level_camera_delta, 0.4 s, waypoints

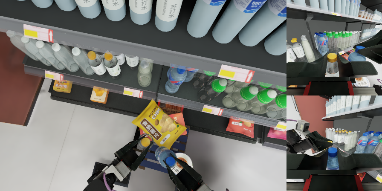R 92 694 -60, -61 -38 70, 76 -1 65, 30. L 14 711 4, 69 -38 62, 67 0 -74, 33. Camera 1262, 0 97 23, 100 0 0

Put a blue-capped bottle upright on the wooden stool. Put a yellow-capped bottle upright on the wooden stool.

R483566451499480499473 L535577457497521504474
